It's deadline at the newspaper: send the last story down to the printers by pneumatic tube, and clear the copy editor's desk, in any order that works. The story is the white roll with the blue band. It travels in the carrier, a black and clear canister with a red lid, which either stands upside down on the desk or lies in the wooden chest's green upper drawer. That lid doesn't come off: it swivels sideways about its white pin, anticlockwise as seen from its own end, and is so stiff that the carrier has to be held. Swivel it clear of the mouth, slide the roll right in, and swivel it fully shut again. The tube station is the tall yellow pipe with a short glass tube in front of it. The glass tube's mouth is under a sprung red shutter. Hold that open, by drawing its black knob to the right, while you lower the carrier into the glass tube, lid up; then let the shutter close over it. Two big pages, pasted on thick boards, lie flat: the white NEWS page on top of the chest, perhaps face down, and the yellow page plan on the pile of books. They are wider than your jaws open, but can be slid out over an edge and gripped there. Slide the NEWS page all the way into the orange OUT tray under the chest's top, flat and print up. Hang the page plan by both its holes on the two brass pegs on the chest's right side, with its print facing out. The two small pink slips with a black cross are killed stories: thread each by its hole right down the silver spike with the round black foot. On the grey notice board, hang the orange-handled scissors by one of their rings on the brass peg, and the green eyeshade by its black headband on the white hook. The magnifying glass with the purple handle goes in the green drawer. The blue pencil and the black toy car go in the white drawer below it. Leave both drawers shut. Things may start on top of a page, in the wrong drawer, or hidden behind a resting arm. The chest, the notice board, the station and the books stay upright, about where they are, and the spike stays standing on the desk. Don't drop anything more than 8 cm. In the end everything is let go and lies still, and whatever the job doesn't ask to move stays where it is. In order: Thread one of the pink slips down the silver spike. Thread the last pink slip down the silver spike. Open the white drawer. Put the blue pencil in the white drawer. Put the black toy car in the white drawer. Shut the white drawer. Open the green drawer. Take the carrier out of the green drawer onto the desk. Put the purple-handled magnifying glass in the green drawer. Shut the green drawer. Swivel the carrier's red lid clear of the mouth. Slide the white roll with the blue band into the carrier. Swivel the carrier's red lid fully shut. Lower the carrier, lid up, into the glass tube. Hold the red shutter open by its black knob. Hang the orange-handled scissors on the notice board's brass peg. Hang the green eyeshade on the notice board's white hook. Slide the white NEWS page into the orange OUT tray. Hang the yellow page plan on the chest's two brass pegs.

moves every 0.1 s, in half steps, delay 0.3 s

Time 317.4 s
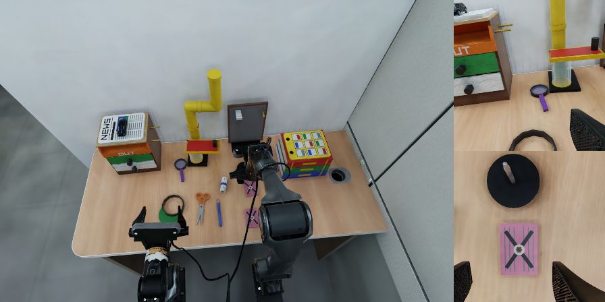C556 R517708359495598519599502516067 L442689325489527596599515507100

hold
hold
hold
R500510500
R501522502
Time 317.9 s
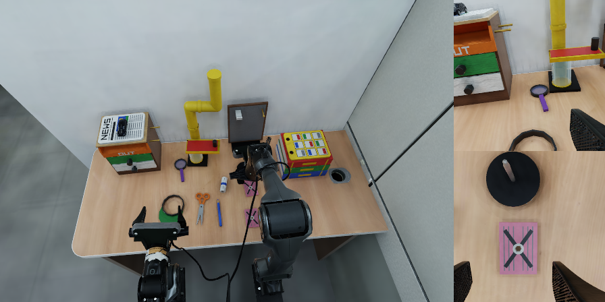C556 R517708358496598517599501517067 L442689325489527596599515507100

R500544504
R502556506500498500500
R502550503
R502542503
R500536504
R500534504
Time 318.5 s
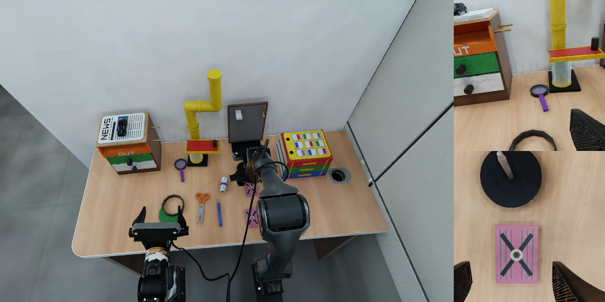C556 R517716359496599516598501518067 L442689325489527596599515507100

R501526502
R500522500
R500522500
R500522500
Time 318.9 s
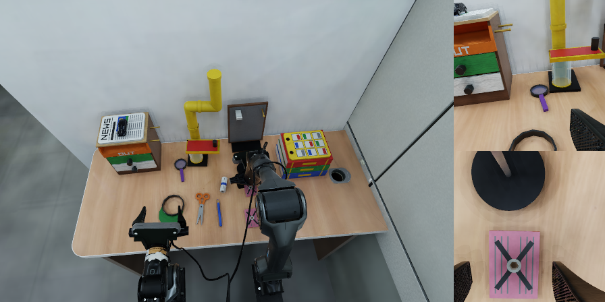C556 R517720360496599517598501519067 L442689325489527596599515507100

R500520500
R500520500
R500520500
R499514498
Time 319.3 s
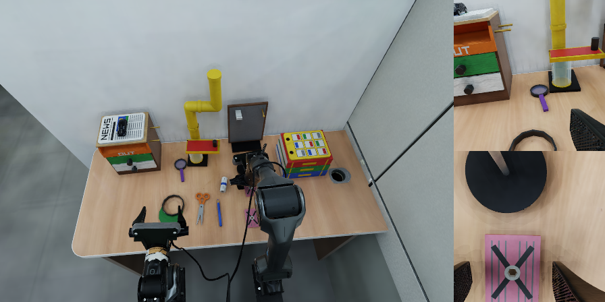C556 R517723360496599517598501519067 L442689325489527596599515507100

R499510498
R501506497
R501506497
R500504496
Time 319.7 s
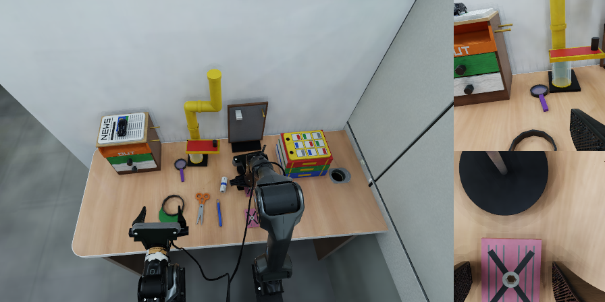C556 R517724361496598517598501519067 L442689325489527596599515507100

R500504496
R501504497
hold
hold
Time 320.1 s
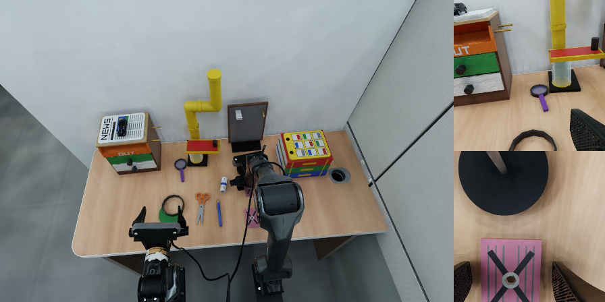C556 R517725360496598517598501519067 L442689325489527596599515507100

hold
hold
hold
hold
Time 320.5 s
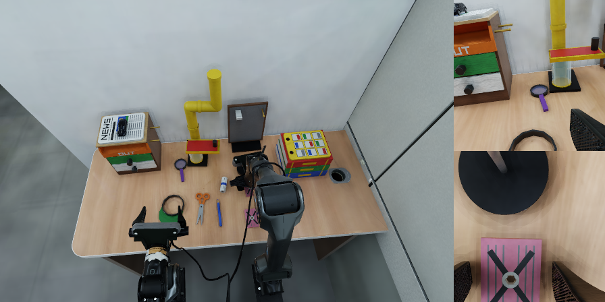C556 R517725360496598517598501519067 L442689325489527596599515507100

R499502498498500501495
R499502498498500501495
R502502499499498498490
R502500499499498498490
R502500499499500498490
R502502499499500498490
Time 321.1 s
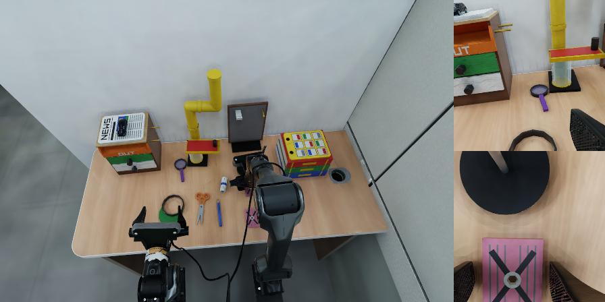C556 R517725360495598518598502518059 L442689325489527596599515507100

R502502499497500499490
R502500499497498499490
R502500499499498498495
R503500498499500498495
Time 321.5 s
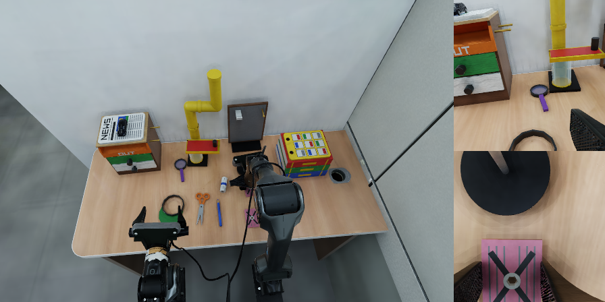C556 R517725360495598518598502518048 L442689325489528596599515507100

R502490499497500499495
R502478499497500499505
R499456503
R496436512
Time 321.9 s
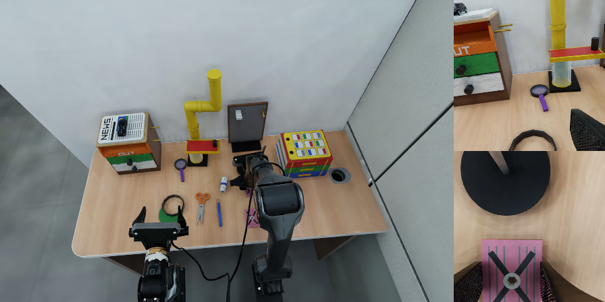C556 R517725360495598518598502518047 L442689325489528596599515507100

R491418527506504501500
R486410538508508502500
R483408540508508502500
R482408538508508502500
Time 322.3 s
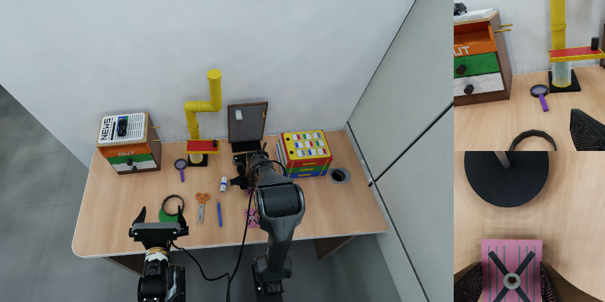C556 R517718361496599514598502518047 L442689325489528596599515507100

R481410536506508501500
R481410536506508501500
R482436528506506501500
R485466521504506502500
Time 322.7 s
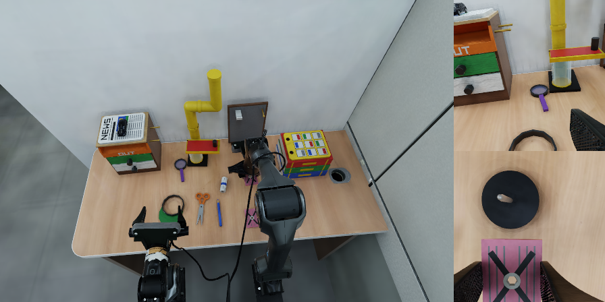C556 R516708366497599515599501514047 L442689325489528596599515507100

R489490512
R491500508
R492500505
R492498505506500501500
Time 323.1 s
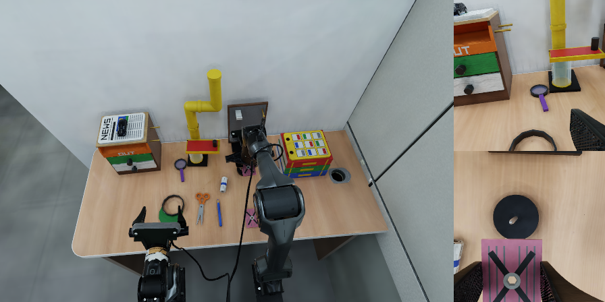C556 R514702370497599515599501510047 L442689325489528596599515507100

R492494505506500501500
R492492505506500501500
R493490507506500501500
R493490507506500501500
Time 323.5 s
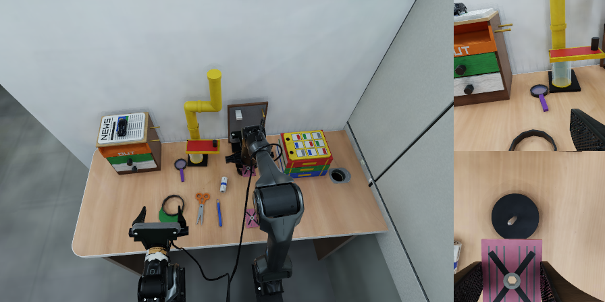C556 R514704370497599515600501510047 L442689325489528596599515507100

R492488505506498501500
R493490504
R496490505
R498490504
R498492504
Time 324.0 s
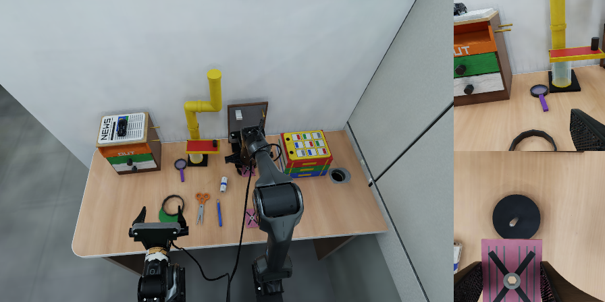C556 R514704370497599516599501510047 L442689325489528596599515507100

R499494503
R498496501
R499496503
hold
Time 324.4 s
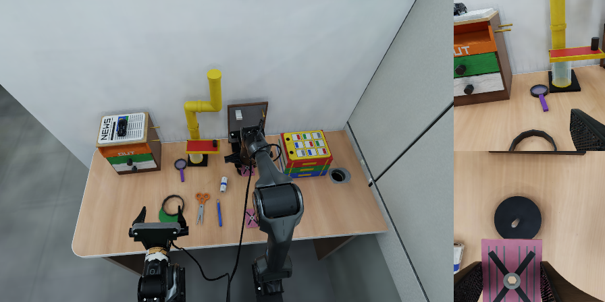C556 R513703370497599516599501510047 L442689325489528596599515507100

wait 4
R498498508
R498498518
R496496531
R496502534
